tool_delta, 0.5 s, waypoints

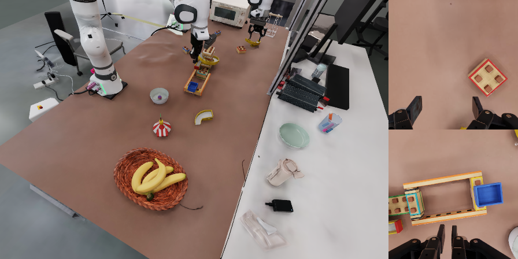R 51 649 1014, 0 100 -1, -46 -1 -89, 14. L 558 719 1484, 1 100 -9, -85 5 52, 75. Camera 851, 5 81 59, 100 -7 0

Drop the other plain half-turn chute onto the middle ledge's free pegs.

R500500500500500500501 L386495513493495569499
